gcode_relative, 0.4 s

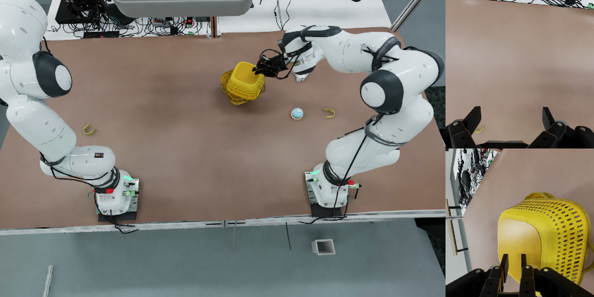R 501 -189 229, 24 72 -65, -24 -61 -76, 21. L 630 534 432, 4 -2 -100, 8 -100 2, 88. Camera -303 -4 1197, 37 -1 -93, -3 -100 -1

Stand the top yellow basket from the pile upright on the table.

T1 G91 G1 X-21.8 Y-57.5 Z-45.3 A19.4 B-7.2 C-1.2 S26.7
